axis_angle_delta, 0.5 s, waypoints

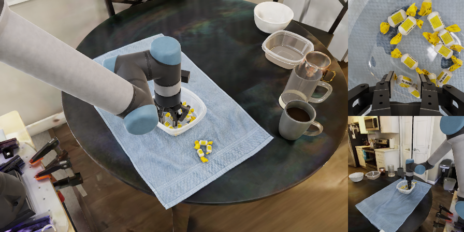R 525 -33 28, 1 0 -100, 62 -78 0, 33. Camera 219 -508 768, 35 51 -79, 82 -57 0

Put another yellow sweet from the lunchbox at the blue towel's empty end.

position: -0.1 0.0 -0.2; rotation: 0.34 0.93 -0.13 0.1; gripper: 0.0
